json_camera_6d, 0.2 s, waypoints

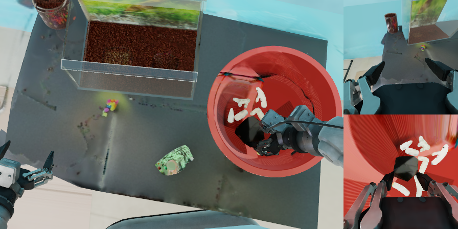R 218 51 1213, -39 0 92, 60 -76 26, 62. L -325 73 1108, 18 -65 74, 98 22 -4, 100. Camera 1226, 0 -18 -98
{"right": {"position": [0.218, 0.051, 1.213], "rotation": [-0.702, -0.650, -0.291, 0.598, -0.760, 0.255], "gripper": 0.062}, "left": {"position": [-0.325, 0.073, 1.108], "rotation": [0.132, -0.727, -0.673, 0.975, 0.217, -0.044], "gripper": 0.100}}

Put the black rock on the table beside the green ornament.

{"right": {"position": [0.219, 0.034, 1.167], "rotation": [-0.759, -0.557, -0.338, 0.483, -0.829, 0.281], "gripper": 0.021}, "left": {"position": [-0.325, 0.073, 1.108], "rotation": [0.132, -0.727, -0.673, 0.975, 0.217, -0.044], "gripper": 0.100}}
